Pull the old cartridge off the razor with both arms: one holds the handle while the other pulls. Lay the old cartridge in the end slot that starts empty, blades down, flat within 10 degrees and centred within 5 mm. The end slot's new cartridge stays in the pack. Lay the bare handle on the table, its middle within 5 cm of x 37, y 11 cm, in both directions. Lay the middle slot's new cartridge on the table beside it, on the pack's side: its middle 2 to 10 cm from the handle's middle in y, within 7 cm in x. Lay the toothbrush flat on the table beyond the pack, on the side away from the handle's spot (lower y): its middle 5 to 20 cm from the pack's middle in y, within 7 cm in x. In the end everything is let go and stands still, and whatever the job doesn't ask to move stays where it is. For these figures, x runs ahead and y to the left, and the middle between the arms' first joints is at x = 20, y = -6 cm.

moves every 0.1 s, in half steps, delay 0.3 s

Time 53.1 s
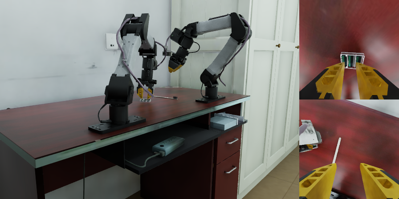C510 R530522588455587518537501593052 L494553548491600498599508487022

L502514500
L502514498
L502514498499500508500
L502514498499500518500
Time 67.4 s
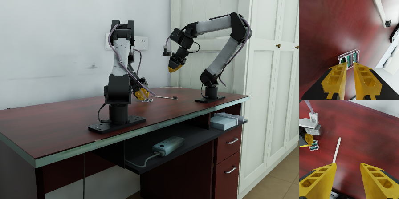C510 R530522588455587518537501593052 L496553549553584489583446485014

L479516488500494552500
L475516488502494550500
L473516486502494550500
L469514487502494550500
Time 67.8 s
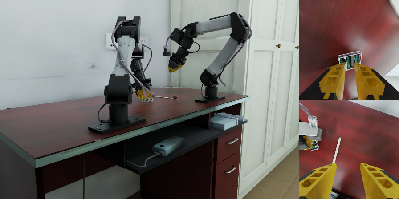C510 R530522588455587518537501593052 L497554549530595492594469483018

L465514487502494550500
L463514487502492550500
L465514487499492540500
L469512487498492528500
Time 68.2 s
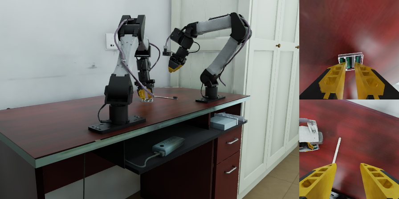C510 R530522588455587518537501593052 L497555549511599495598489481018

L469512487497492518493
L471512488497494514493
L471512486495494514494
L473512486495494512500
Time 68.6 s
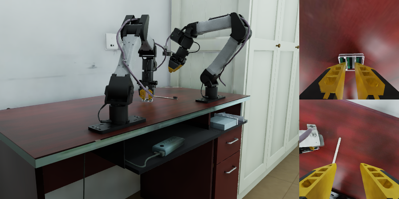C510 R530522588455587518537501593052 L496555549497600497598502481018

L475510488497494510500
L477512488497494510500
L477512486495494510500
L477512486498494520500
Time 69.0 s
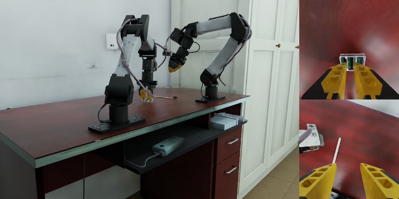C510 R530522588455587518537501593052 L496555549496600497598504481014

L477512488498494528500
L477514488501494536500
L479514490501494538500
L479512490500494530500
L479512490498492520500
L481512490497494512500
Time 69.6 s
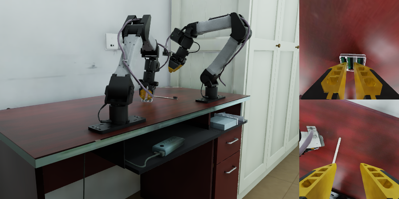C510 R530522588455587518537501593052 L495555549486599499597513481014

L481512490497494510500
L481512490495494510500
L481514490495494510500
L481512490495496510500
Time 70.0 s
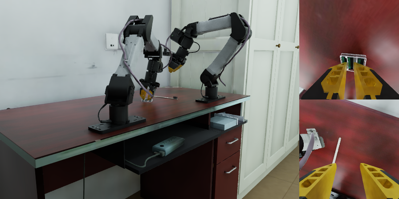C510 R530522588455587518537501593052 L495555549480598501596520482014

L483512491497496508500
L483512491497496508500
L483512489495496508495
L483514489495496508495
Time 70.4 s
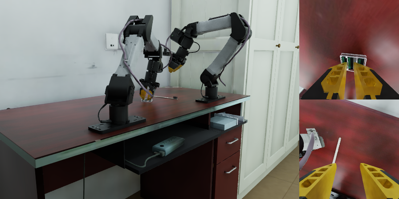C510 R530522588455587518537501593052 L495555549480598501596520483014

L483512491497496508493
L483512491497496508495
L483512489495496508494
L483512489495496508495
L483512491497496508495
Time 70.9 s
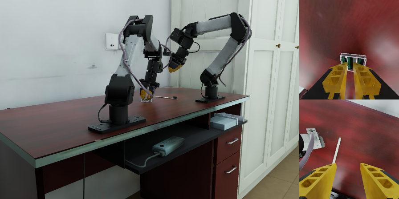C510 R530522588455587518537501593052 L495555549479598501596520483012

L487512491494496495505
L489510493493496483500
L493512493492496471500
L493514493489496461500
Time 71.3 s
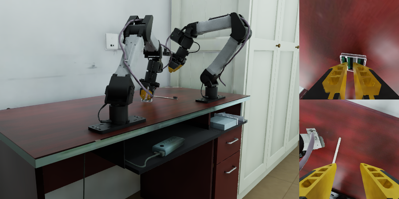C510 R530522588455587518537501593052 L495555549479598501596520483012

L495516490488498457500
L495516488488500455500
L495516488490500455500
L495516488490500455500
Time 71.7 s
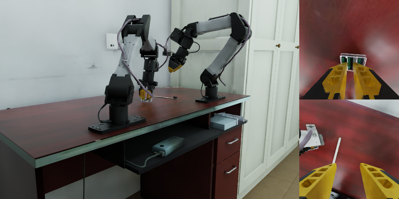C510 R530522588455587518537501593052 L495555549492600498598507483012

L495516488491500469500
L495518488493500483500
L495518488493500493500
L493520489494500499500
